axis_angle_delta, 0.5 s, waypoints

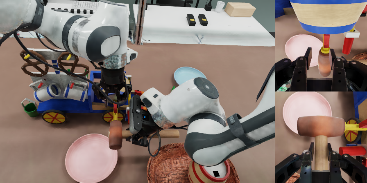R 216 118 130, 12 47 -88, 99 -3 12, 30. L 307 183 196, -18 2 -98, -2 -100 -1, 34. Camera -107 182 745, 65 -14 -75, -9 -99 10

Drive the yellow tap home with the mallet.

right position: 1.4 -0.3 0.2; rotation: 0.35 -0.04 -0.93 0.7; gripper: 0.0
left position: 0.9 4.2 3.3; rotation: -0.70 -0.66 0.27 1.1; gripper: 3.4
